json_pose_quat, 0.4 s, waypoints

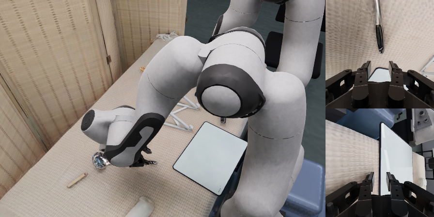R 191 -142 33, -24 78 -58, 7 61 79, 25. L 399 218 83, -40 -32 -86, 34 -92 19, 35. Camera 119 638 959, 29 -58 -76, -89 -45 0
{"right": {"position": [0.191, -0.142, 0.033], "rotation": [0.122, 0.024, -0.889, -0.441], "gripper": 0.025}, "left": {"position": [0.399, 0.218, 0.083], "rotation": [0.134, 0.953, 0.148, -0.228], "gripper": 0.035}}

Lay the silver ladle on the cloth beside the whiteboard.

{"left": {"position": [0.428, 0.221, 0.078], "rotation": [0.075, 0.948, 0.199, -0.236], "gripper": 0.036}}
